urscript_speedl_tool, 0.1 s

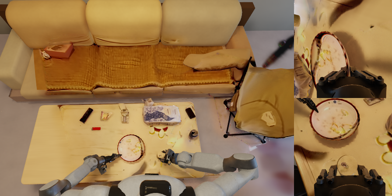R 123 1449 216, -44 86 24, 47 -1 88, 50. L -196 1538 227, 62 72 31, -62 69 -36, 9. Camera 1598, 1 90 44, 100 -1 0

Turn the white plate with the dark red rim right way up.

speedl(in_tool([0.000, 0.000, 0.000, 0.00, 0.00, 0.00]), a=5) # right
rq_move(142) # right
speedl(in_tool([0.004, 0.040, 0.038, 0.07, 0.09, -0.08]), a=5) # left
rq_move(255) # left
